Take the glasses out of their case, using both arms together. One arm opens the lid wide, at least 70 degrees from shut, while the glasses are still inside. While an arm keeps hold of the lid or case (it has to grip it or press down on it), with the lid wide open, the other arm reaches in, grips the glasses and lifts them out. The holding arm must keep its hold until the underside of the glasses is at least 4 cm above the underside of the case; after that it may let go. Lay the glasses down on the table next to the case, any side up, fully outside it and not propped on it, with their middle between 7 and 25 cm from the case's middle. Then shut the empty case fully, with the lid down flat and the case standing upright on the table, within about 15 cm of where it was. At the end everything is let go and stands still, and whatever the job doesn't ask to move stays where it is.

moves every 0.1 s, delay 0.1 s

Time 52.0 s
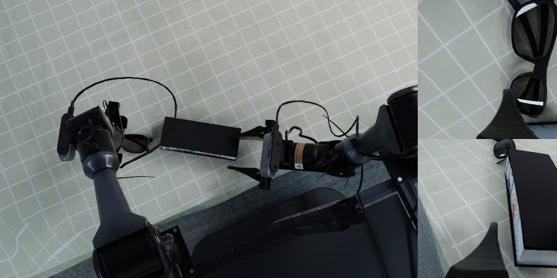C579 R512781301411543514515500599061 L452773304503600508512492599046

R507477498 L503478490
R516474498 L501486494
R516483498 L499491497
R520490499 L498493498
R522493499 L498493498
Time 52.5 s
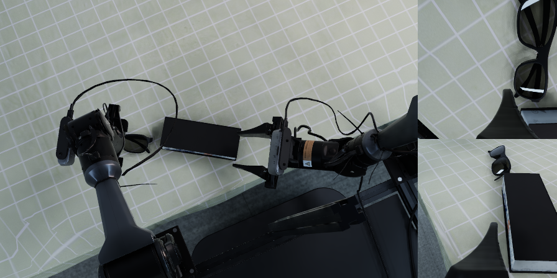C579 R516771300410541514515501599061 L453770302503600507512492599046

R522493499 L499492498
R520495499 L499492498
R515498499 L499493498
R513499499 L498493498
R511500499 L498492498
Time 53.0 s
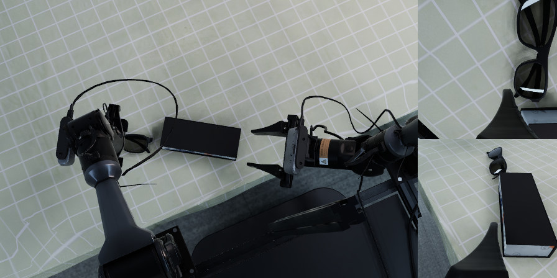C579 R522767300410541514516501599061 L453770302503600507512492599046

R511500499 L498493498
R511500499 L499493498
R511500499 L499492498
R511500498 L499493498
R509502498 L498493498
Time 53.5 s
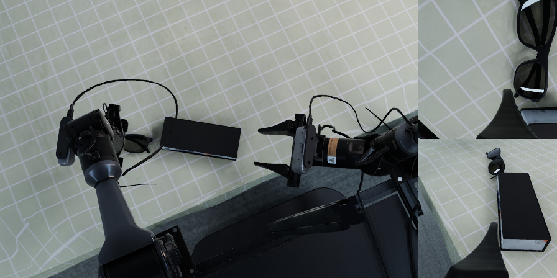C579 R526766300410541514516501599061 L453770302503600507512492599046

R506503499 L498493498
R504503499 L499493498
R503503498 L499492498
R503503499 L498493498
R503504499 L498493498
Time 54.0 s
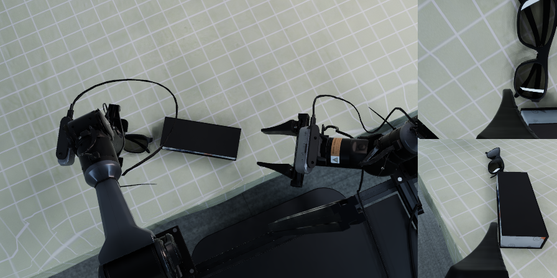C579 R527765300410541514516501599061 L453770302503600507512492599046

R502504498 L499493498
R502503498 L499493498
R502503499 L498492498
R502504499 L498493498
R502503498 L499493498
R502503498 L499493498
R502503498 L499493498
R502503498 L498493498
R502503498 L498493498
R502503499 L498493498
R502503498 L499493498
R502503498 L499493498
R502503499 L499494499
R502503498 L499494499
R502503498 L499494499
R502503498 L499495499
R502503499 L499495499
R502503499 L499495499
R502503499 L499495499
R502503499 L499495499
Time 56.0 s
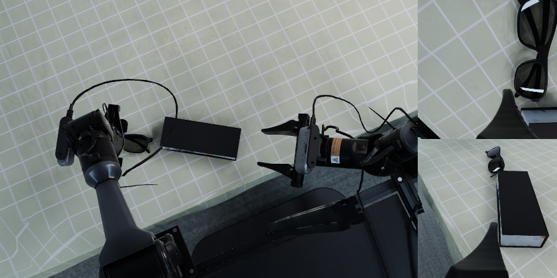C579 R527766300410541514516501599061 L453769302503600507512492599046

R502503499 L499496499
R502502499 L500498500
R502502498
R502502498
R502502499
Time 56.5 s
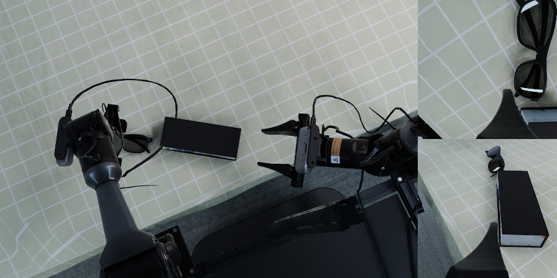C579 R527766300410541514515501599061 L453768302502600507512493599046

R502502499
R502502499
R502502499
R502502500
R501502500
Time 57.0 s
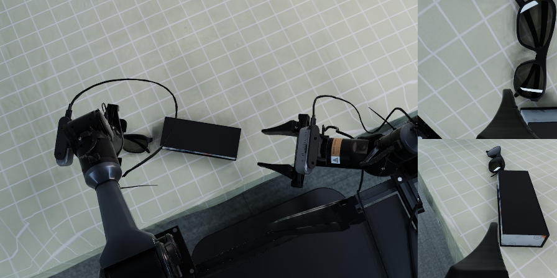C579 R527766300410541514515501599061 L453768302502600507512492599046

R502502499
R502502499
R501502499
R502503499
R502502499
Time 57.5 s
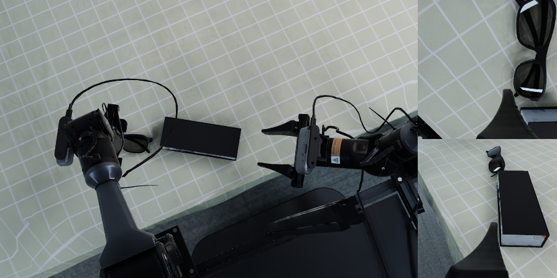C579 R527766300410541514515501599061 L453768302502600507512492599046

R501502499
R501502500
done
